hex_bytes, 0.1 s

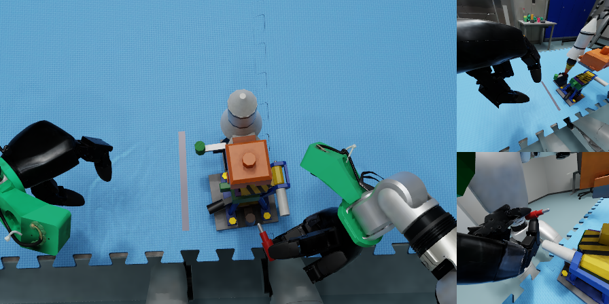R 60 889 120, -88 -18 -43, -26 95 15, 13, tips -2 73 132, -2 94 130, -43 38 56. L -188 850 208, 33 93 -14, -73 16 -67, 35, tips 10 -65 134, 8 -104 135, -37 -38 67. Camera 1040, 0 96 29, 100 0 0

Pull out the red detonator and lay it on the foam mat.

7ED7E97D278D7477A4FFF8008008008008008008008008008008008008008008009BB800800800800800800800800800
